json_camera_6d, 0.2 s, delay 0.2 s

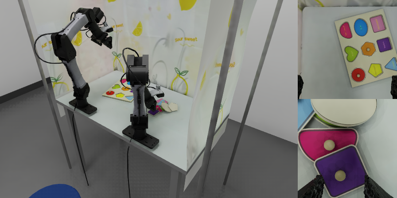R 22 52 1292, 38 70 61, 36 49 -79, 45. L -277 -344 1379, 31 52 80, 78 34 -53, 94. Camera 787, 0 -84 -54
{"right": {"position": [0.022, 0.052, 1.292], "rotation": [0.852, -0.520, 0.058, 0.355, 0.495, -0.793], "gripper": 0.045}, "left": {"position": [-0.277, -0.344, 1.379], "rotation": [0.545, -0.783, 0.298, 0.779, 0.342, -0.526], "gripper": 0.094}}

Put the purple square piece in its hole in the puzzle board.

{"right": {"position": [0.024, 0.061, 1.305], "rotation": [0.855, -0.517, 0.050, 0.358, 0.518, -0.777], "gripper": 0.044}, "left": {"position": [-0.277, -0.344, 1.379], "rotation": [0.545, -0.783, 0.298, 0.779, 0.342, -0.526], "gripper": 0.094}}
